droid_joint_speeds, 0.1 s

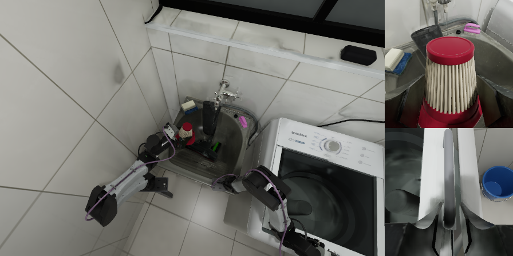R joints -141 95 42 26 -30 -7, -276 -555 83, -28 -87 -40, -93 36 -12, 24. L joints -31 47 18 28 19 1, 241 18 200, 63 -77 -2, -77 -63 0, 74. Camera -128 -37 970, 46 2 -89, 1 -100 -2

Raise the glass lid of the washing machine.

[0.00, 0.00, 0.00, 0.00, 0.00, 0.00, 0.76, 0.00, 0.00, 0.00, 0.00, 0.00, 0.00, 0.54]
